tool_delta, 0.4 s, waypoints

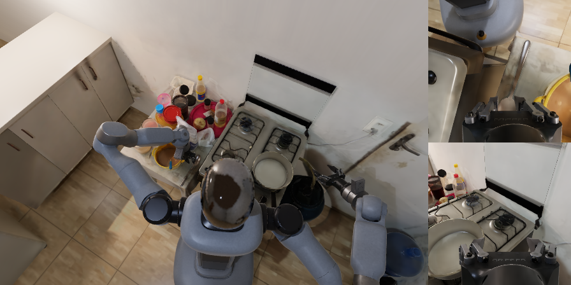R 524 1082 443, -25 57 79, 96 0 30, 78. L -111 1367 584, 15 99 -6, -97 16 20, 30. Camera 1475, 2 88 47, 100 -2 0

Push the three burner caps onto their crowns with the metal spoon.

R500500500500500500501 L500515515481507532501
